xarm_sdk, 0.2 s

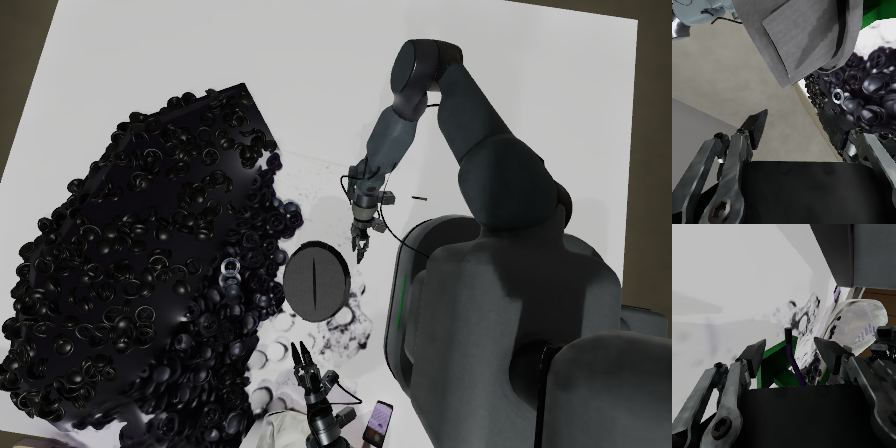R 181 -121 84, -2 79 -61, -27 58 77, 69. L 315 151 266, 49 -87 -9, 39 31 -87, 69. Camera 246 -89 1187, 2 -12 -99, -99 -16 0
right.set_servo_cartesian([180.6, -120.6, 83.8, 128.5, 11.6, -169.2])
right.set_gripper_position(580)
left.set_servo_cartesian([315.2, 151.2, 266.3, -95.7, 29.4, -153.2])
left.set_gripper_position(580)

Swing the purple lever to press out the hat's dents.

right.set_servo_cartesian([181.8, -124.3, 89.6, 128.5, 11.6, -168.3])
right.set_gripper_position(588)
left.set_servo_cartesian([316.1, 153.5, 266.3, -95.6, 29.6, -153.2])
left.set_gripper_position(585)
